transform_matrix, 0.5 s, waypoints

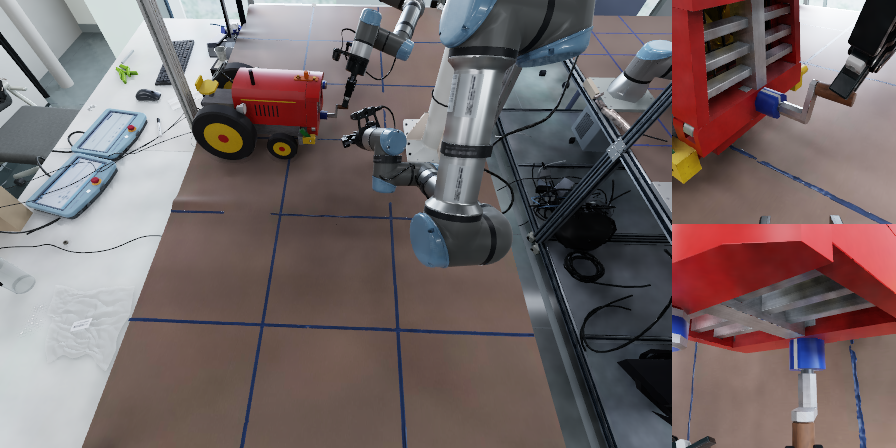R 382 -22 168, 29 55 -79, -3 -82 -58, 15. L 358 126 135, 41 -71 -58, -87 -50 0, 43. Camera 375 1114 1009, 2 -56 -83, -100 -3 0
right matrix: 0.957 -0.026 0.288 0.382 -0.187 -0.817 0.546 -0.022 0.221 -0.576 -0.787 0.168; gripper: 0.015
left matrix: 0.287 -0.868 0.407 0.358 -0.499 -0.497 -0.710 0.126 0.818 0.001 -0.575 0.135; gripper: 0.043

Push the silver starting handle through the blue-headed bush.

right matrix: 0.956 -0.027 0.291 0.381 -0.188 -0.818 0.543 -0.042 0.223 -0.574 -0.788 0.134; gripper: 0.000
left matrix: 0.288 -0.867 0.407 0.358 -0.499 -0.498 -0.709 0.126 0.817 0.001 -0.576 0.135
